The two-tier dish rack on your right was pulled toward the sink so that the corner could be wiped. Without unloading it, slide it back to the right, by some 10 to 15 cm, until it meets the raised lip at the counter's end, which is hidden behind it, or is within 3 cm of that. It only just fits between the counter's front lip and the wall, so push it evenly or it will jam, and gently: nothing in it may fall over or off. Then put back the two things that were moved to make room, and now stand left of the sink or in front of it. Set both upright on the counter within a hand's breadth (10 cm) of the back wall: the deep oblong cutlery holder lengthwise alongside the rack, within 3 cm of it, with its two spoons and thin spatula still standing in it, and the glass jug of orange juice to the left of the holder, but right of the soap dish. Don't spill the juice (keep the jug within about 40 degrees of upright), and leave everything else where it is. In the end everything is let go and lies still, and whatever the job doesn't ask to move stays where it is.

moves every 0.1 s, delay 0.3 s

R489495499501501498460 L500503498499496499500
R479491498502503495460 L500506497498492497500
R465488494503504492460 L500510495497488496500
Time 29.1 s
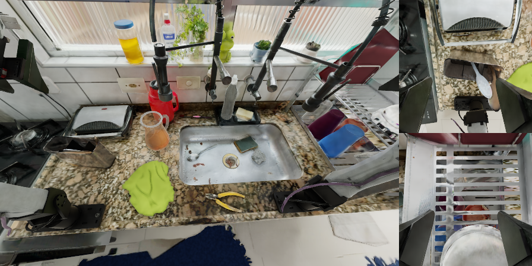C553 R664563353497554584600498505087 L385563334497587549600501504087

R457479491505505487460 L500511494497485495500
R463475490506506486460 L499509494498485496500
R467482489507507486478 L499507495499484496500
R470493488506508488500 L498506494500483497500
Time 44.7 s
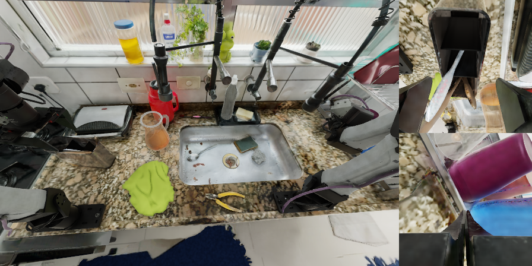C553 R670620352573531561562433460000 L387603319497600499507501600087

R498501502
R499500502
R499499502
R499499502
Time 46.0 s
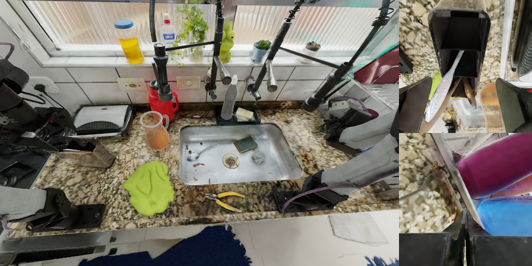C553 R668623352571534562565434462000 L387603319497600499507501600087

R469486484510498511500
R466494483508498514500
R462499482507497515500
R461500482507497515500
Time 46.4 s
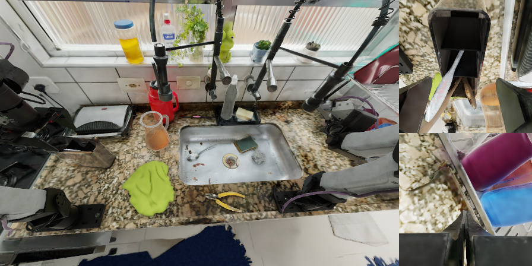C553 R660617347567532567570442457000 L387603319497600499507501600087

R459500484507497515500
R457503486506497516500
R455505486506497516500
R455507487504497515500
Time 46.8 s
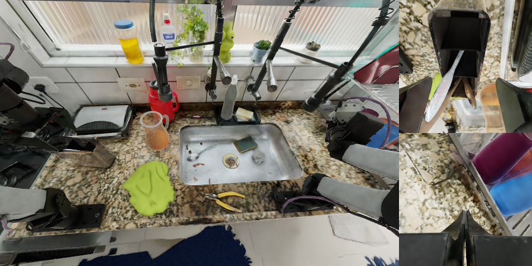C553 R649612342561531573577455454000 L387603319497600499507501600087

R457509488502498514500
R459509488501499513500
R475509487499503510500
R478507488499504508500
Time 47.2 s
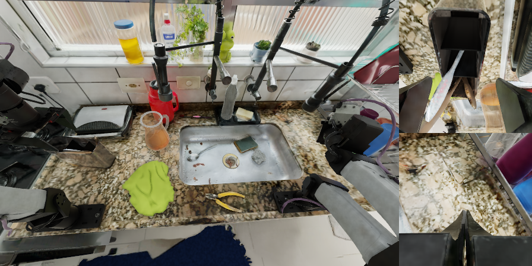C553 R632609341549529582586471459000 L387603319497600499507501600087

R477504490499504507500
R470499493500502507500
R470493495501502506500
R473486497503504505500
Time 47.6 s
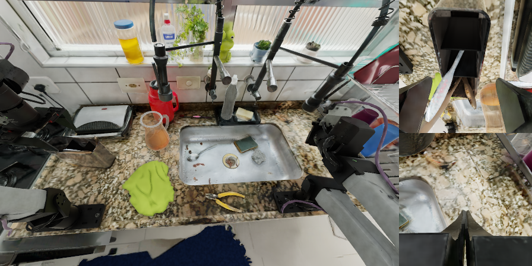C553 R619610341539531587592481466000 L387603319497600499507501600087

R474480499504504504500
R474478500504504504540
R475478500504505504540
R473478500505505503540
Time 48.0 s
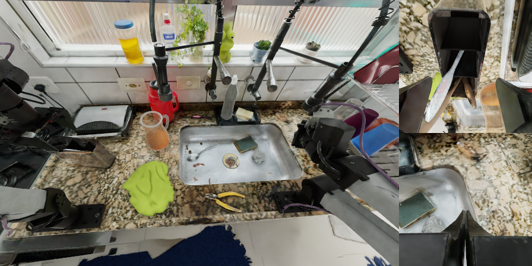C553 R603612340526535590596487477000 L387603319497600499507501600087

R485481501505507502540
R485481501505506502540
R482479501506506503525
R470477501506502503507
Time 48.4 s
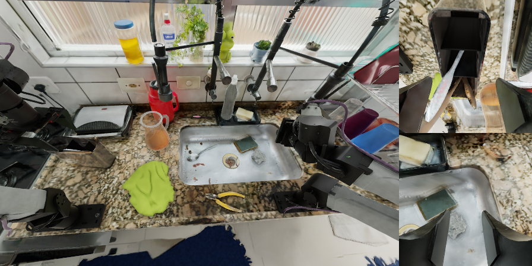C553 R589610340517536591598491485053 L387603319497600499507501600087

R479479501505504502500
R481480501505505502500
R479480500505504501500
R469479499506502501500
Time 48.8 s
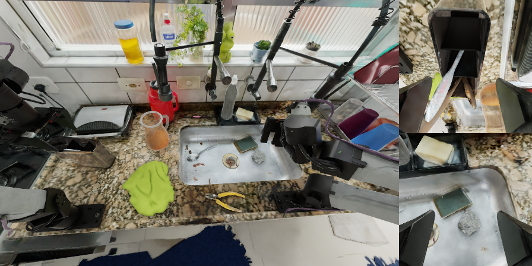C553 R580609339513536592599493489086 L387603319497600499507501600087

R479481501506503501500
R480482501506504501500
R477480500506504501500
R466477500506502501500
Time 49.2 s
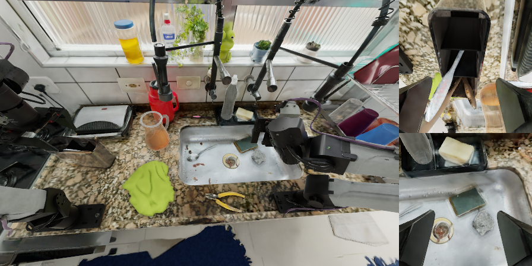C553 R567607338507536593600495495086 L387603319497600499507501600087

R477480501506503501500
R480482500506503500500
R477483499506503500500
R466481498505501499500
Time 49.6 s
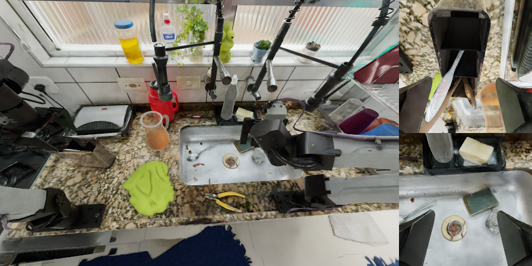C553 R555605337502535594600496499086 L387603319497600499507501600087

R476482500505502499500
R478483500505503499500
R476484499506503499500
R467484497506501498500
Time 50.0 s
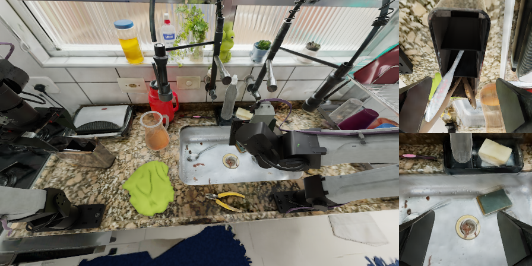C553 R544604335497534594600498504086 L387603319497600499507501600087

R477485499506502498500
R478484500506502498500
R475484499506502498500
R466483497506501498500
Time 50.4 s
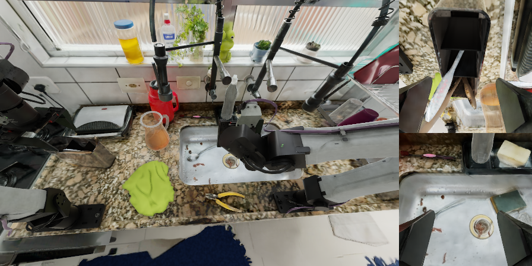C553 R532603332493534594600500508086 L387603319497600499507501600087

R476485499505502497500
R477486499505502497500
R475486499506502497500
R467487496506501497500
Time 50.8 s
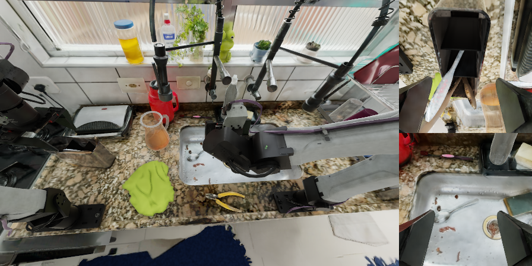C553 R521601330489533594599501512086 L387603319497600499507501600087

R477488498506502496500
R477488499506502496500
R475487499506502496500
R467487497506501497500
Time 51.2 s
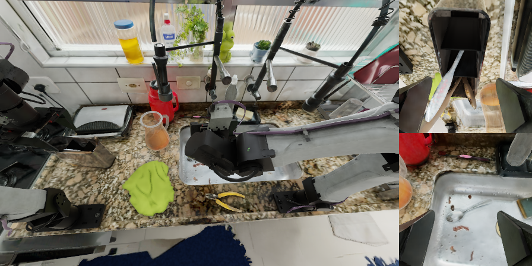C553 R509600327485532594599502515086 L387603319497600499507501600087

R477489498506502496500
R477490499506502495500
R474490499506502495500
R467490498506501495500
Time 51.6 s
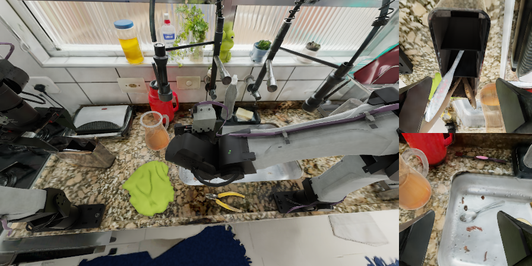C553 R498598325481531593598504519086 L387603319497600499507501600087

R477492499505501495500
R478493500505501494500
R474493502505501493500
R466494501505500493500
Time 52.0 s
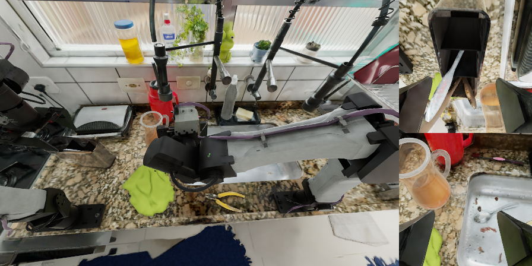C553 R486597322478530593598505521086 L387603319497600499507501600087

R477497501505500492500
R483500503505500492500
R485500506504500492500
R482499507504500493500
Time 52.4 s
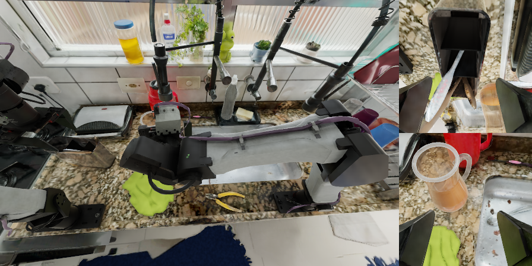C553 R475596321476529593597506524086 L387603319497600499507501600087

R484500508503500493500
R489501508503501493500
R492502509502501493500
R495503510502501493500
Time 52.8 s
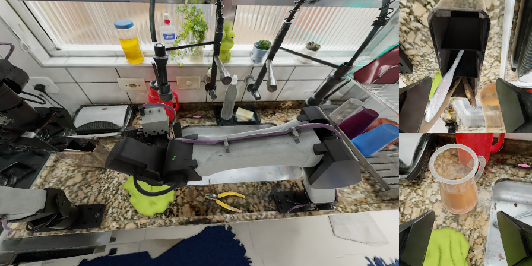C553 R469596321474528592597504526086 L387603319497600499507501600087

R497504511502501493500
R497505512502501493500
R497504513502502493500
R497503514502502494500
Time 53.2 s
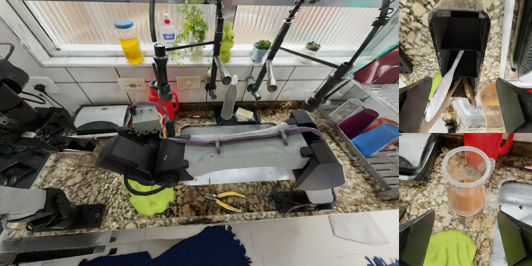C553 R464595321473528592596504527086 L387603319497600499507501600087

R500503514502502494500
R503503512502502494500
R503503511502503495500
R503503510502503495500
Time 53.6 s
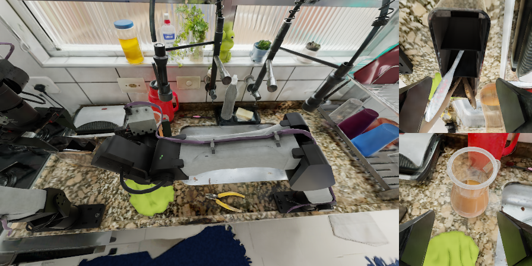C553 R461596321472528592596503528086 L387603319497600499507501600087

R503503510502503495500
R504503510502503495500
R505503509502503495500
R506501507502502496500
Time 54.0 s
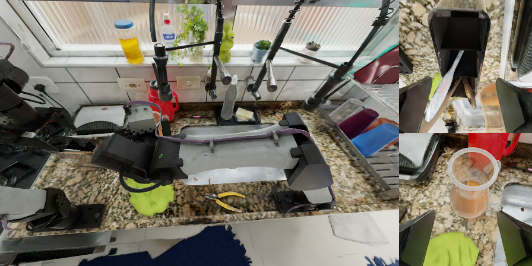C553 R461596322472528592596502529086 L387603319497600499507501600087

R504499504502502498500
R503498502
R502498501
R502498500
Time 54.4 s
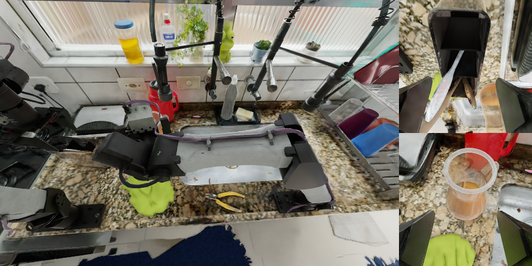C553 R461597324474529592596498528086 L387603319497600499507501600087

hold
hold
hold
hold
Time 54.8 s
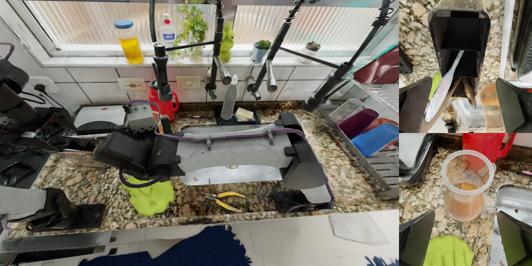C553 R462597324475528593596497526086 L387603319497600499507501600087

R497500509
R495499520
R491501531
R486502538498499503500
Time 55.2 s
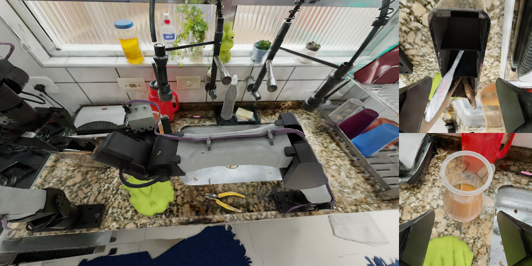C553 R462597324476528593597497526086 L387603319497600499507501600087

R483503532498497504500
R482504523497496504500
R482503516498495505500
R482503516498495505500
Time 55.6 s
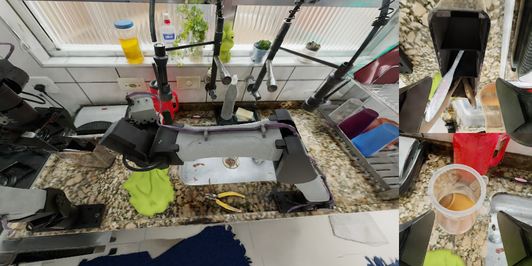C553 R463598334480527594597494522086 L387603319497600499507501600087

R484504517498496505500
R485503518499497505500
R487501514499497505500
R489500510499497505500
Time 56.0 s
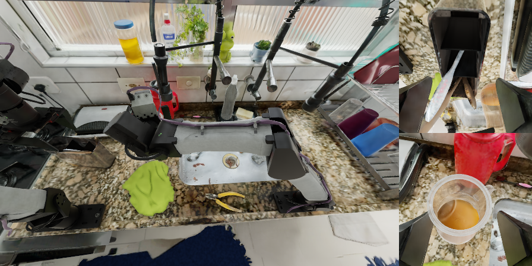C553 R461599339479528594597494524086 L387603319497600499507501600087

R490498506499497505460
R490497504499497505460
R492498505499498504460
R492498503499498504460
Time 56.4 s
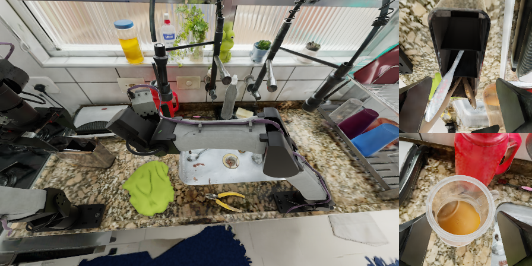C553 R459601342478529593597494525079 L387603319497600499507501600087

R492497503499498504460
R493497502499498504460
R494491498499498504490
R496485494500499504490
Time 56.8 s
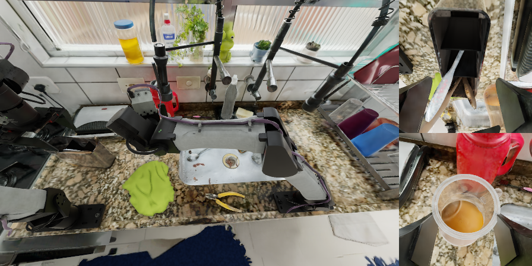C553 R459601343478529593597494525072 L387603319497600499507501600087

R499473485500499504490
R502460476500499503490
R503461479500500504490
R503462482501501504490
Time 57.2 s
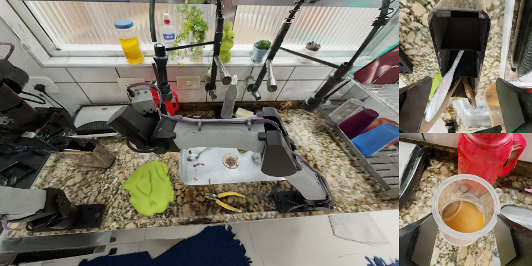C553 R458601344477529593596495526072 L387603319497600499507501600087

R502463487503502506490
R503463492504503507490
R503464495504504508490
R503464495505504508490
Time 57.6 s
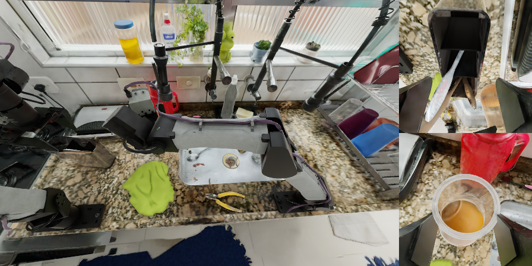C553 R458600340475534591595492529072 L387603319497600499507501600087

R503464496505504508490
R503465498505504508490
R504466501505504507490
R506468505504504507490
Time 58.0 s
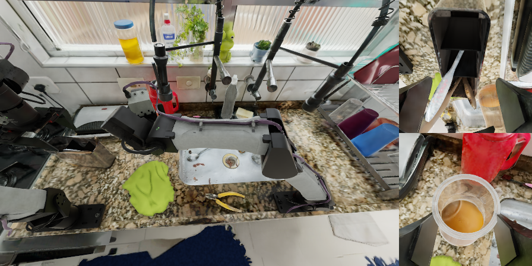C553 R458600339475535590595492530072 L387603319497600499507501600087

R506472506503504506490
R505476505502503505490
R502481503502501504490
R501488502
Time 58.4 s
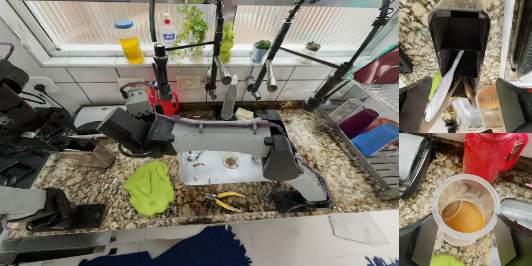C553 R458597337475532591596493528072 L387603319497600499507501600087

R500497500
R498505500
R497509500
R497510500
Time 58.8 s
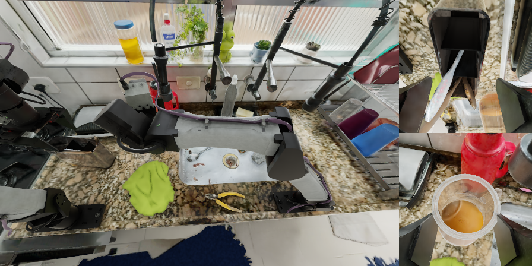C553 R459590338476528593597497526072 L387603319497600499507501600087

R497510500
R498511500
R498511500
R499511499
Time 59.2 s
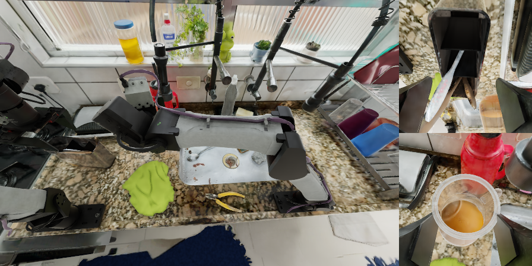C553 R459589338476528593597498526072 L387603319497600499507501600087

R499508499
R499507499
R499507500
R498506499
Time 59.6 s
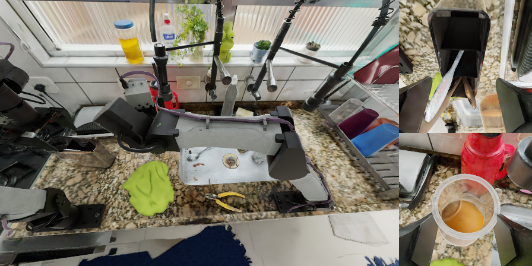C553 R459590338475528593596498526072 L387603319497600499507501600087

R498505499
R499504500
R499504500
R499503500
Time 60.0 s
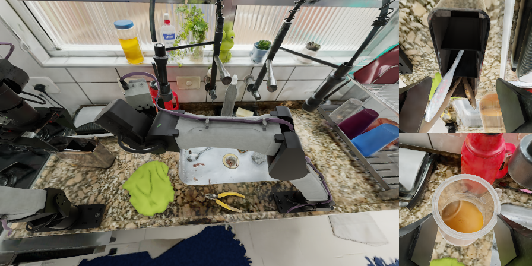C553 R459590338475528593596497527072 L387603319497600499507501600087

R500503500
R500511500
R500519500
R500526500
R500525500
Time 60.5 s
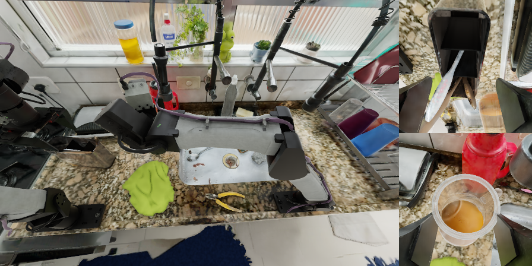C553 R458591338475528592596497527072 L387603319497600499507501600087

R498518501
R497511501500501504490
R497507501500501504490
R497507501500501503490
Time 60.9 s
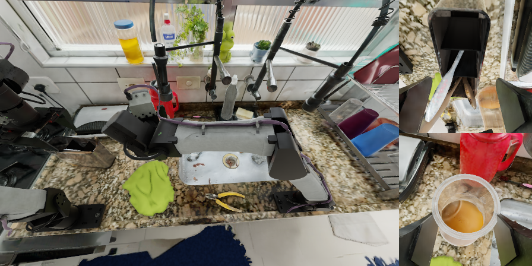C553 R459599337476530592596494527072 L387603319497600499507501600087

R498507501
R499507501
R500507501500501501516
R500508501500501501516
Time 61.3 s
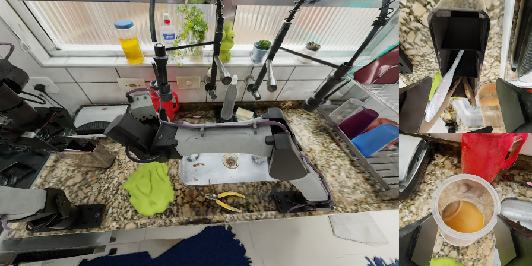C553 R459600337475529592596496528072 L387603319497600499507501600087

R500507501500501501515
R504514499498500496500
R505518498497499493500
R506518498497499493500
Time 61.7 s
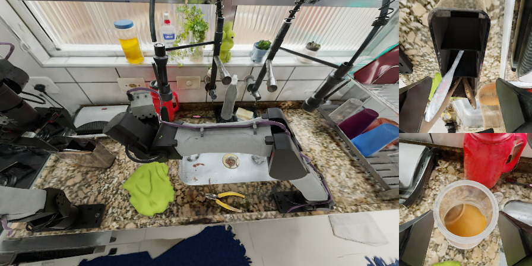C553 R457598338474526593597502526086 L387603319497600499507501600087

R506518498498499492500
R505517501498499492500
R503515504498499493500
R501513507498499494500
